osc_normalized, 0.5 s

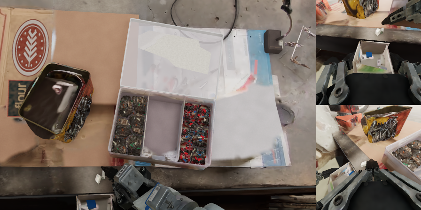R 422 60 23, 48 66 -58, 81 -59 -1, 0. L 344 82 -22, 82 20 -54, 21 -98 -4, 83. Camera 292 2 849, 33 -8 -94, -1 -100 8

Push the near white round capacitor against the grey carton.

[0.009, -0.031, -0.064, 0.032, -0.029, -0.067, 1.00, 0.004, -0.012, -0.001, 0.000, 0.000, 0.000, -0.50]
